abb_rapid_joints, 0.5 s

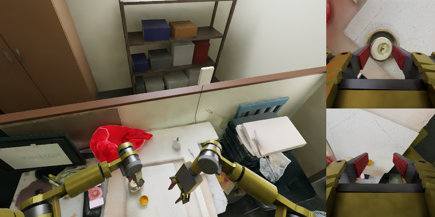R joints -79 94 -149 93 26 -91 -56, 290 -59 171, -18 33 -93, -88 -48 0, 57. L joints -102 -99 148 -75 -6 90 -30, 367 149 94, -1 1 -100, -48 -88 0, 49. Torso joints 375. Base. Camera 67 4 982, 70 0 -72, 2 -100 2
T_ROB_R: MoveAbsJ [-78.9,94.2,-148.7,93.2,26.3,-90.5,-56.2], vmax, fine, tool0;
T_ROB_R: g_MoveTo 56.6;
T_ROB_L: MoveAbsJ [-102.2,-99.4,148.2,-74.9,-5.7,89.8,-29.5], vmax, fine, tool0;
T_ROB_L: g_MoveTo 49.0;
Set_torso [374.9];
Set_base [0.0,0.0,0.0];

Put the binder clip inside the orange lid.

T_ROB_R: g_MoveTo 58.3;
T_ROB_L: MoveAbsJ [-102.2,-99.5,148.2,-74.3,-5.6,89.3,-29.5], vmax, fine, tool0;
T_ROB_L: g_MoveTo 61.2;
Set_base [-0.1,0.1,0.0];
